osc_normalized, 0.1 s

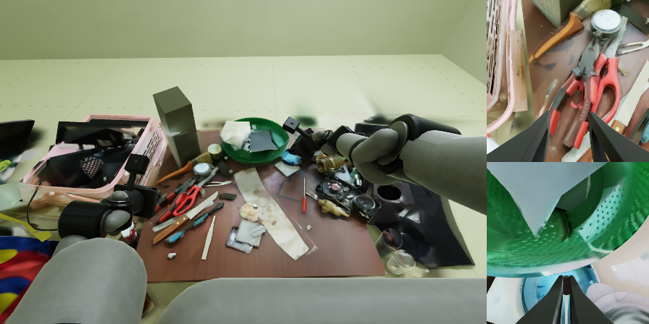R 679 -112 45, 47 44 -77, 81 -56 18, 5. L 445 304 107, 70 -14 -70, -20 -98 -1, 34. Base. Camera 64 58 634, 69 0 -72, 0 -100 0

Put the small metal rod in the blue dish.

[0.000, 0.000, 0.000, 0.000, 0.000, 0.000, 0.96, 0.000, 0.000, 0.000, 0.000, 0.000, 0.000, 0.24, 0.000, 0.000, 0.000]
